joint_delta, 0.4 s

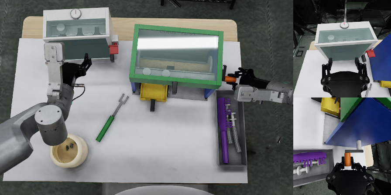R joints 56 71 -87 -95 19 -9 27, 445 -235 100, 42 61 -67, 87 -7 48, 18. L joints -55 74 80 -128 -94 8 54, 472 254 215, 84 0 -54, -1 -100 0, 69. Camera 176 40 1036, 22 0 -98, 1 -100 0

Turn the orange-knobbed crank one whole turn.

R501441500584498475507495 L500500500500500500500501
